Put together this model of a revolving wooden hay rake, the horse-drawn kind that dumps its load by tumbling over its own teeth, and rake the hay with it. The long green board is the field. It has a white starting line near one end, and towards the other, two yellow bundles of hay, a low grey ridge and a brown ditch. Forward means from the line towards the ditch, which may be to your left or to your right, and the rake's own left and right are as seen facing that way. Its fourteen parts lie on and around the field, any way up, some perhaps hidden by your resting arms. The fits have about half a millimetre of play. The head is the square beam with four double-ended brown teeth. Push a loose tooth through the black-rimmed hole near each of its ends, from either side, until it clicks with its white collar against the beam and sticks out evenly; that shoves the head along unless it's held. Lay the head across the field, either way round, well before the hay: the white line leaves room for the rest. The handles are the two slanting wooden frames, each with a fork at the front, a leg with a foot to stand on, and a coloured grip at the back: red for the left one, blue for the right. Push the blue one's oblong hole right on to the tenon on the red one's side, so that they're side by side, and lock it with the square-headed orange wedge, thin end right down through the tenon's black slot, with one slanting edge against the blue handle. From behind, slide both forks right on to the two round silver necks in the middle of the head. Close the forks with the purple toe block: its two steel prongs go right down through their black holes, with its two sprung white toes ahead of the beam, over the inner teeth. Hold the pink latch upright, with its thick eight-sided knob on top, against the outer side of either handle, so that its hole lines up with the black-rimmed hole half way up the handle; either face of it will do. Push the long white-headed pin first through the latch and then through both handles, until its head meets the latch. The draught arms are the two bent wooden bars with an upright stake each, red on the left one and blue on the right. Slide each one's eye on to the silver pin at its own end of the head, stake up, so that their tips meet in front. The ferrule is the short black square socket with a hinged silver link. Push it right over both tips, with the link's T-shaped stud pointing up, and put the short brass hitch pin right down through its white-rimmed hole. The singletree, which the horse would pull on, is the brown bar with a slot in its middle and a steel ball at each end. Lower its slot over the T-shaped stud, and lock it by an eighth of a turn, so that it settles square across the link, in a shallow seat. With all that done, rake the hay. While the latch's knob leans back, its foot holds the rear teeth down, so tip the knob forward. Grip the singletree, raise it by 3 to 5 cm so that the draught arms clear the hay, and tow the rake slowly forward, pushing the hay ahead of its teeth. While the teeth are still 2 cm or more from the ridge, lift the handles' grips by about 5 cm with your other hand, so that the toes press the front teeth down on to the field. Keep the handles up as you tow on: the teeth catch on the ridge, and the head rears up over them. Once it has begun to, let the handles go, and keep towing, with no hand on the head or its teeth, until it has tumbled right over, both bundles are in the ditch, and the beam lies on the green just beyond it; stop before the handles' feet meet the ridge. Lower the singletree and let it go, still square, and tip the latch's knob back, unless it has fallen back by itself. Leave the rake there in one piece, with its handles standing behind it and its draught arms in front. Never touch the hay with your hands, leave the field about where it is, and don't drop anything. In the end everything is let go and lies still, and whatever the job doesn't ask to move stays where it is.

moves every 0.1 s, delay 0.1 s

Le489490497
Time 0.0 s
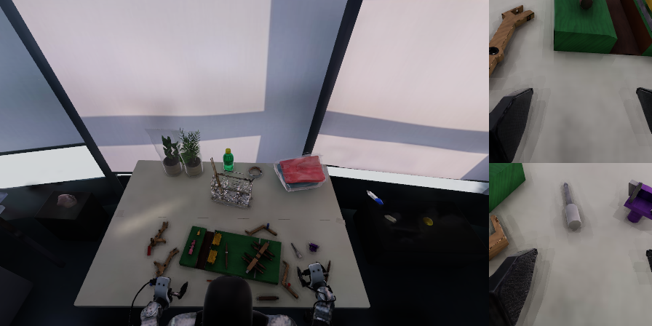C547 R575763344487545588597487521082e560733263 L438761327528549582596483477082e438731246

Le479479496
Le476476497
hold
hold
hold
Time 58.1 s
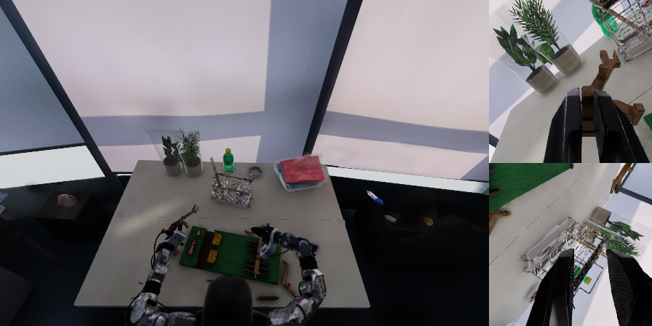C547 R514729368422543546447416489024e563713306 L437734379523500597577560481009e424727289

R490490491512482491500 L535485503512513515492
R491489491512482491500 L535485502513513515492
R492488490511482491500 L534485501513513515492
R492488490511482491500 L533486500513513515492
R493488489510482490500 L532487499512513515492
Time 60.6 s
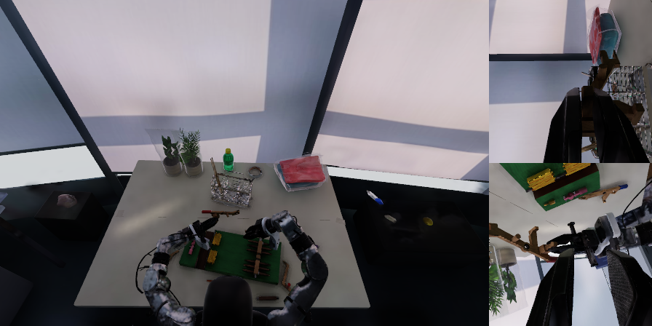C547 R504708351427569503466468411024e557680311 L478723374585500553500600499009e430717309

R497497501 L501491501501500497492
R496496501 L499491502501500497492
R498497501 L499491502501500497492
R498498501 L500493501
L501495500
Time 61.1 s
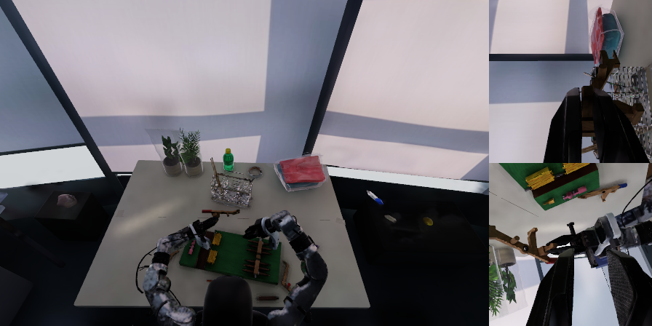C547 R504708351427568503467468411024e556680312 L478721374585499553502600500009e431716309

L501497500
L501498500
hold
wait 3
L505499496504505505492
L511497492507511510492
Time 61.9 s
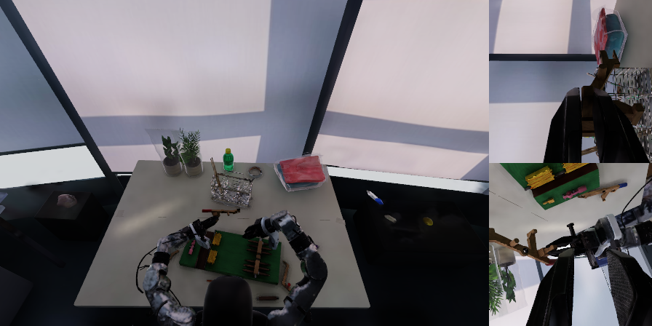C547 R504708352427568503467468411024e556680312 L478720374585497553503600501009e431716310

L514501488508515515492
L513508485506516517492
L510510485505515518492
L509510485505515519492
L508510485505515519492
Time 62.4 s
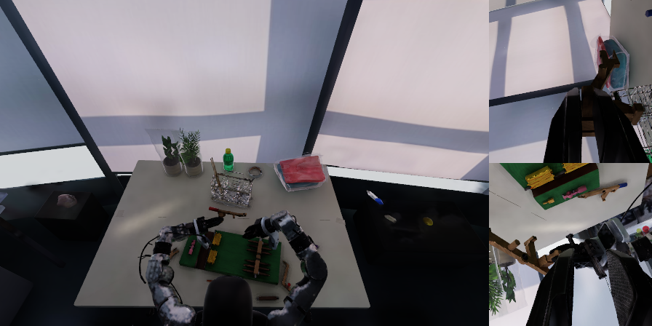C547 R504708352427568503467468411024e556680312 L484716370594507533487598517009e434708315

L507511484504516519492
L505512484504515519492
L504514485504515519492
L503514485505514519492
L503513485506514519492
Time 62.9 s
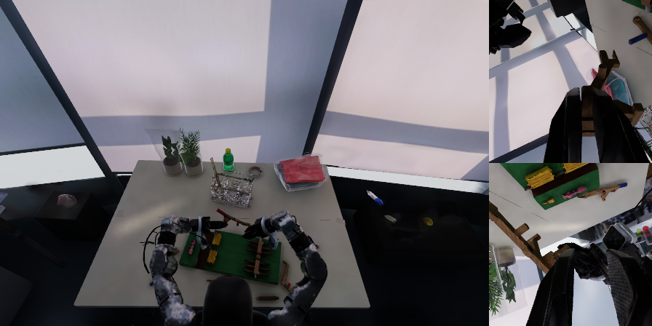C547 R504708352427568503467468411024e556680312 L488716363596526512471590533009e438699319

L502513486507514519492
L502512486508514519492
L502514487508513520492
L503514487509513519492
L503514487511512519492
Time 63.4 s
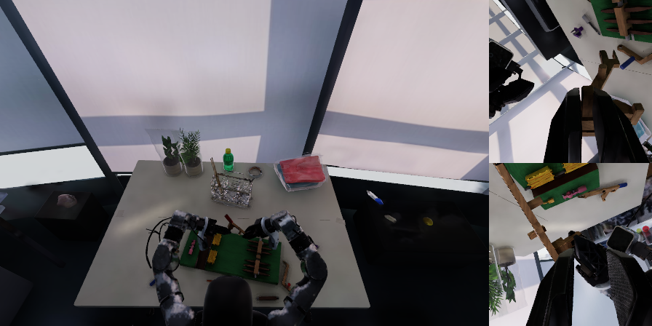C547 R504708352427568503467468411024e556680312 L491718356588548496461576551009e441693320

L504514487512512518492e499487497
L504513488512511517492e499487497
L503512490510509514492
L502513492507507511492
L500508497505503507492
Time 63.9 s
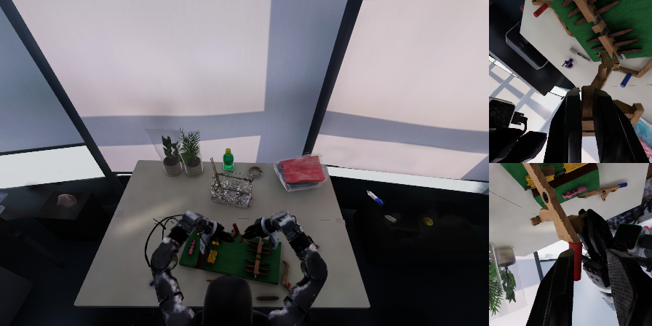C547 R504708352427568503467468411024e556680312 L494722350574567490457557570009e441688320

L499506499505502506492
L500505499505503506492
L501505498506504507492
L501506498507504508492
L500507499507503507492
